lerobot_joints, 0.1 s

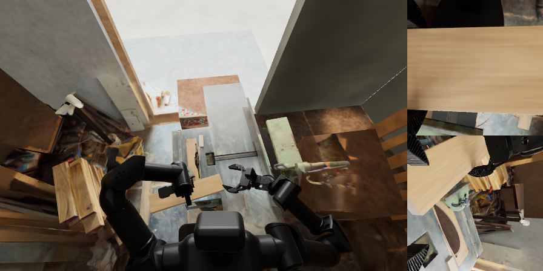R joints 15 -58 -4 -145 -46 40 27, 348 -89 183, 37 80 -46, 91 -42 0, 105. L joints -130 26 -136 -129 -65 -49 -11, 287 134 99, 1 0 -100, 97 22 1, 98. Camera 65 43 1181, 49 -3 -87, -8 -100 -1
{"right_j1.pos": 14.5, "right_j2.pos": -57.7, "right_j3.pos": -4.3, "right_j4.pos": -145.0, "right_j5.pos": -46.4, "right_j6.pos": 39.8, "right_j7.pos": 26.5, "right_grip.pos": 100, "left_j1.pos": -130.0, "left_j2.pos": 25.8, "left_j3.pos": -135.6, "left_j4.pos": -128.7, "left_j5.pos": -65.3, "left_j6.pos": -49.4, "left_j7.pos": -11.0, "left_grip.pos": 93}

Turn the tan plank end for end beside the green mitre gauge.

{"right_j1.pos": 14.3, "right_j2.pos": -58.0, "right_j3.pos": -4.4, "right_j4.pos": -144.7, "right_j5.pos": -46.5, "right_j6.pos": 39.9, "right_j7.pos": 26.6, "right_grip.pos": 100, "left_j1.pos": -129.6, "left_j2.pos": 25.9, "left_j3.pos": -133.7, "left_j4.pos": -133.0, "left_j5.pos": -83.5, "left_j6.pos": -51.0, "left_j7.pos": 1.2, "left_grip.pos": 54}
